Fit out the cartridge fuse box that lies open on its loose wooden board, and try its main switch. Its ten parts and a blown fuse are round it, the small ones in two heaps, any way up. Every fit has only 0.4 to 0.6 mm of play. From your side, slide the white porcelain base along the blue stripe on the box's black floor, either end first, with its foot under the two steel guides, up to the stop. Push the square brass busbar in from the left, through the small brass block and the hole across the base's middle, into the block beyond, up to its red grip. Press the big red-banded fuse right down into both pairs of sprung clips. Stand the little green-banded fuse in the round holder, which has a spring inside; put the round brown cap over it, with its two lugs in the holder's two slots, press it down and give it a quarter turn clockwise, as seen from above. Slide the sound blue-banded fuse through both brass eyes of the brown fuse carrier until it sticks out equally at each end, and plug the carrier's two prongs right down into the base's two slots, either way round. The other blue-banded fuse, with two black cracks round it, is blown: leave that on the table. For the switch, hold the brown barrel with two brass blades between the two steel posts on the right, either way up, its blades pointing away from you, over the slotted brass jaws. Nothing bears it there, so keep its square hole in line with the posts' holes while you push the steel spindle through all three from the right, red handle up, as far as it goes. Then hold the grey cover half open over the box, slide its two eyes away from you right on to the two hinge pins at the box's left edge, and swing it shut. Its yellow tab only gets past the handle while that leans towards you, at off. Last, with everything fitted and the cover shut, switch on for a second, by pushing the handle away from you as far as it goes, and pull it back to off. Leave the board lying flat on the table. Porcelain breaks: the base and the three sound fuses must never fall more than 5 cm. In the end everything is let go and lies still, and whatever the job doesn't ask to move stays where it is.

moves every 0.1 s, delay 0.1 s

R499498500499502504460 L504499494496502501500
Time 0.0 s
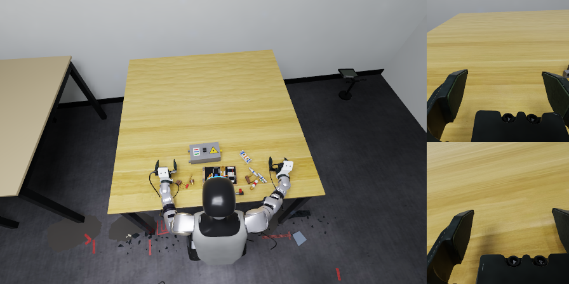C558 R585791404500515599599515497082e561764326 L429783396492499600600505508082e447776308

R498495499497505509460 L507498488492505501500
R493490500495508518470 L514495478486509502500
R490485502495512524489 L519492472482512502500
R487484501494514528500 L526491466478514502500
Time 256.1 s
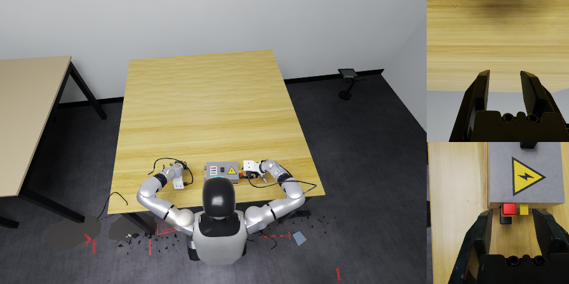C558 R531775371434573516502480598041e576724325 L451778390501577564400502499034e428722328

R495513501
R498510492
R500507484
R501505482502500498500
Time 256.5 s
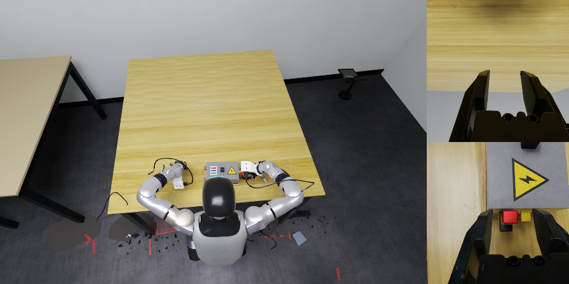C558 R529777371434573517503480598041e575725326 L451778390501577564400502499034e428722328

R499505485503498498500
R500506487505498498500
R500506488506499499500
R499507487507499499500
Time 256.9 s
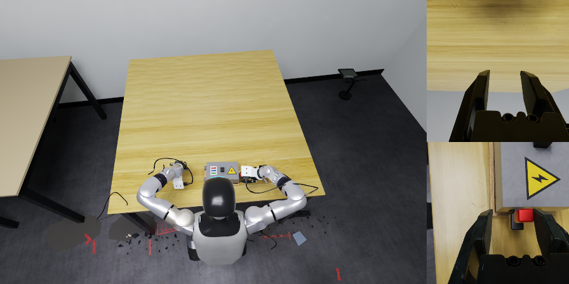C558 R530778367435573521503475597041e577724322 L451778390501577564400502499034e428722328

R498507487507498499500
R499507488506498499500
R499507489505498499500
R499506491503499499500
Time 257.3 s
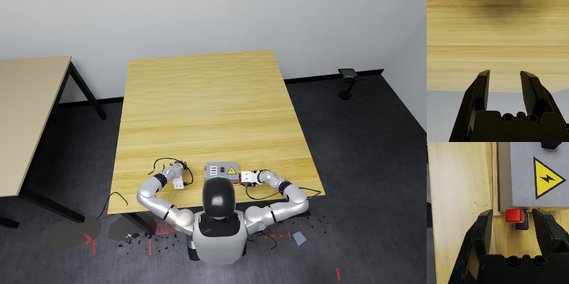C558 R530779365435571526503468595041e578723319 L451778390501577564400502499034e428722328

R499504493
R500504495
R501504495
R501503499
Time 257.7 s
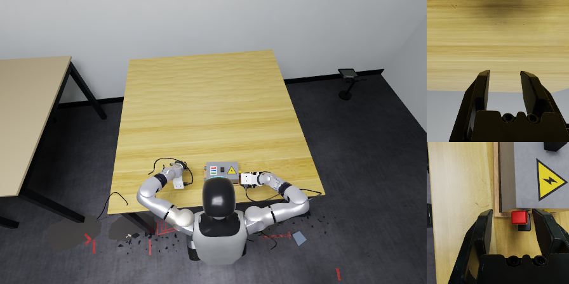C558 R529779364435570529503464593041e578723318 L451778390501577564400502499034e428722328

R501502502
R504499501
R507495499
R508490497
R508488496
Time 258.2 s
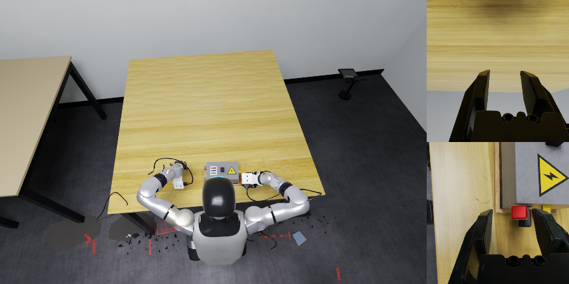C558 R531779363436571528502465594041e579722317 L451778390501577564400502499034e428722328

R509487495
R509487494
R504491496
R501495498
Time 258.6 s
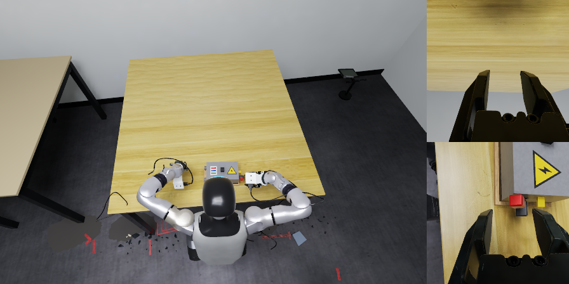C558 R535775362436571528502465594041e579721313 L451778390501577564400502499034e428722328

R499498499
hold
hold
hold
R503496506
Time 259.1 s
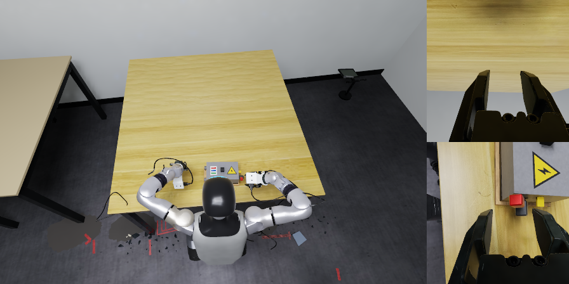C558 R535774362435571528502465594041e579720313 L451778390501577564400502499034e428722328

R506493511
R509491516
R509491516
R508492514
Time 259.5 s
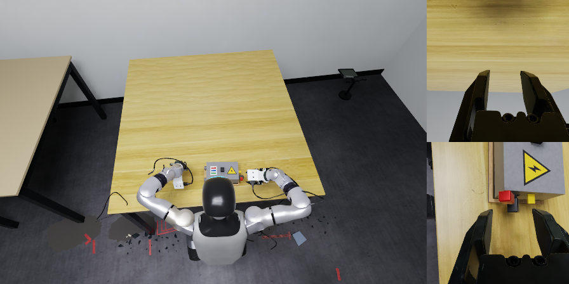C558 R536772365435571527501465594041e579721314 L451778390501577564400502499034e428722328

R507493511
R505494509
R503495507
R503496506
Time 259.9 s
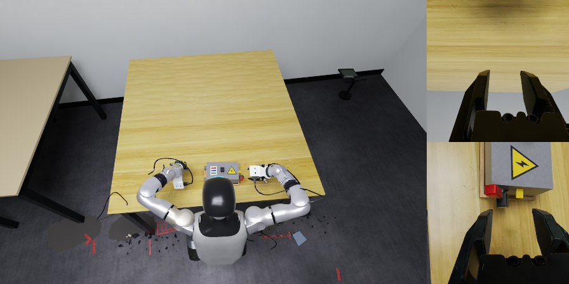C558 R539770369435571527502466594041e579721316 L451778390501577564400502499034e428722328

R503495507
R503495508
R503495508
R502497505
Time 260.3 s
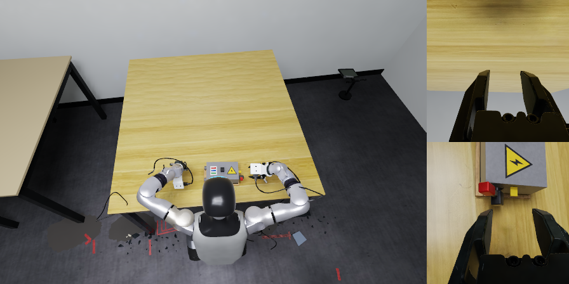C558 R540769371435571527502466594041e578721317 L451778390501577564400502499034e428722328

R501498503
R500498502
R500498502
R499498501
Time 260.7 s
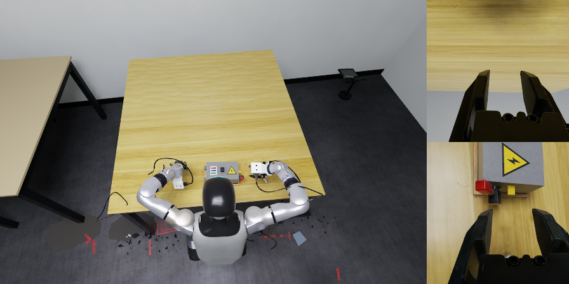C558 R540769372435571527502466594041e578721318 L451778390501577564400502499034e428722328

R499499501
hold
hold
hold
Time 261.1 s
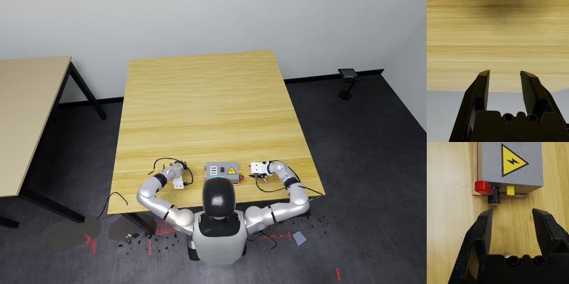C558 R540768372435571527502465594041e578721318 L451778390501577564400502499034e428722328

hold
hold
hold
hold
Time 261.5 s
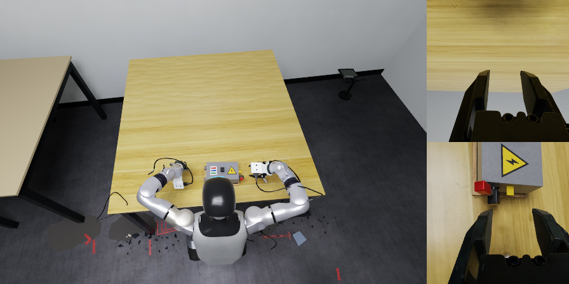C558 R540768372435571527502465594041e578721318 L451778390501577564400502499034e428722328

hold
hold
hold
hold
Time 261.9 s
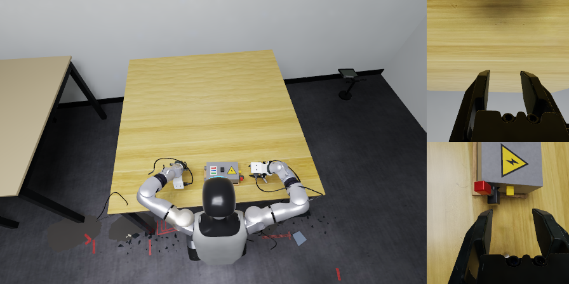C558 R540768372435571528502465594041e578721318 L451778390501577564400502499034e428722328

done
